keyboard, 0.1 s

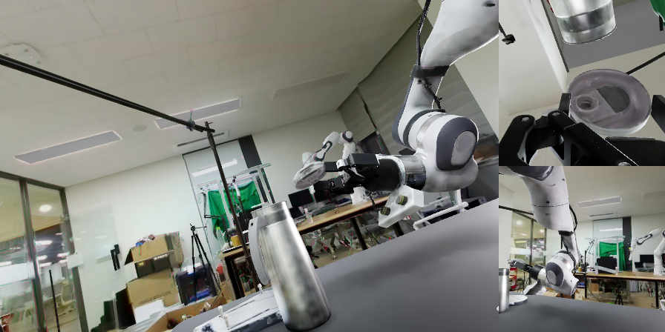R 181 -48 542, -96 -28 -5, 13 -29 -95, 80. Camera 207, 7 -22 97, 95 32 0

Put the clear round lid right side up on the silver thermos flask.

> a11 s1 q1 j1 x40
